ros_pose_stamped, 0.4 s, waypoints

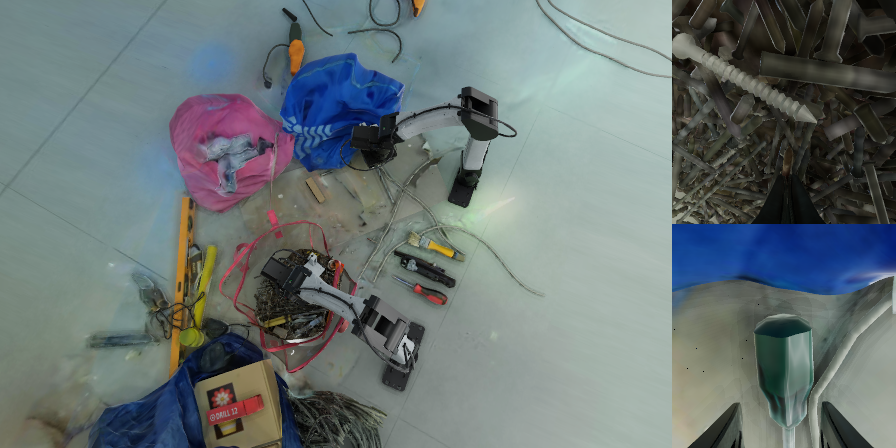R 312 -237 37, 12 -10 -99, -71 -71 -2, 40. L 376 262 45, 15 -1 -99, -95 27 -14, 3. Camera 195 372 1281, 11 -27 -96, -92 -39 0
right_pose: {position: {x: 0.3116, y: -0.2373, z: 0.0367}, orientation: {x: 0.921, y: -0.382, z: 0.073, w: 0.022}}
right_gripper: {position: 0.0402}
left_pose: {position: {x: 0.3759, y: 0.2623, z: 0.0455}, orientation: {x: -0.603, y: 0.794, z: -0.050, w: 0.054}}
left_gripper: {position: 0.0026}

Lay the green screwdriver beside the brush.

right_pose: {position: {x: 0.3040, y: -0.2333, z: 0.0184}, orientation: {x: 0.928, y: -0.365, z: 0.063, w: 0.025}}
right_gripper: {position: 0.0388}
left_pose: {position: {x: 0.3729, y: 0.2695, z: 0.0404}, orientation: {x: -0.607, y: 0.792, z: -0.040, w: 0.056}}
left_gripper: {position: 0.0000}
